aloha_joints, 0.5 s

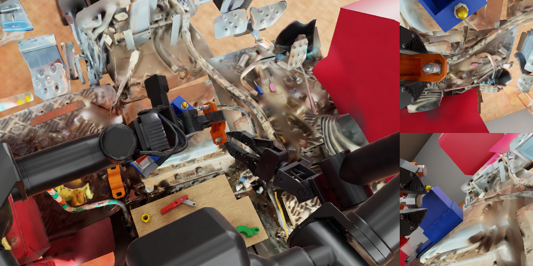R joints 31 -114 24 -136 157 9 54, 386 -241 219, 86 44 -25, -47 50 -73, 23. L joints 80 163 71 -99 158 3 23, 441 -220 253, 21 -74 -65, -28 -68 68, 38. Camera 7 4 1167, 41 -16 -90, -38 -93 0
[1.403, 2.841, 1.244, -1.735, 2.766, 0.050, 0.409, 0.37, 0.546, -1.995, 0.425, -2.374, 2.742, 0.155, 0.948, 0.22]

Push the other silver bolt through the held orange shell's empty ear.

[1.403, 2.841, 1.244, -1.735, 2.766, 0.051, 0.409, 0.00, 0.535, -2.007, 0.422, -2.409, 2.728, 0.131, 0.956, 0.00]
